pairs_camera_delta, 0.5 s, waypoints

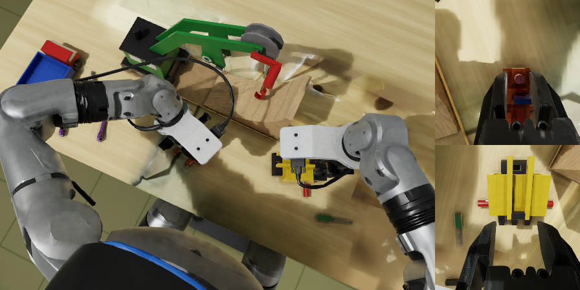R 181 24 612, -19 21 96, 4 -97 22, 43. L -32 14 675, 40 54 74, -68 72 -16, 23. Camera 712, 0 -21 -98

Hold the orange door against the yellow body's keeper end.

R: position x=-4 y=+1 z=+21 rotation rx=+0.5 ry=+1.3 rz=-0.3 grip=+1 | L: position x=+0 y=+7 z=+21 rotation rx=+0.1 ry=-0.3 rz=+1.1 grip=+10
